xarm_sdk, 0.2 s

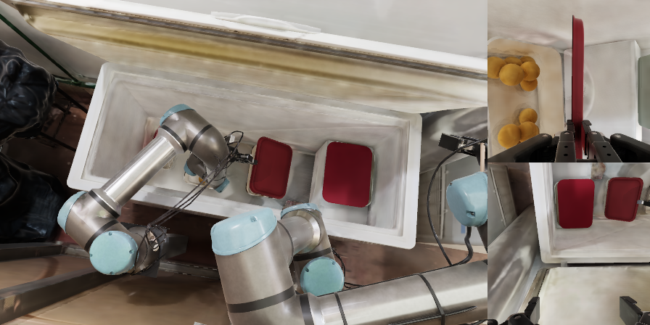R 360 -533 1048, 47 -2 -88, 6 100 0, 87. L 433 -71 243, -6 -83 -55, -7 -54 84, 12. Camera 98 -61 1748, 21 3 -98, 12 -99 0
right.set_servo_cartesian([360.2, -532.8, 1047.6, 179.7, 27.9, 176.5])
right.set_gripper_position(845)
left.set_servo_cartesian([432.9, -70.8, 243.4, 123.3, -1.5, -5.0])
left.set_gripper_position(114)

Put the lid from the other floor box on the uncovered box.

left.set_servo_cartesian([429.4, -68.7, 230.8, 117.7, 0.3, -1.9])
left.set_gripper_position(0)
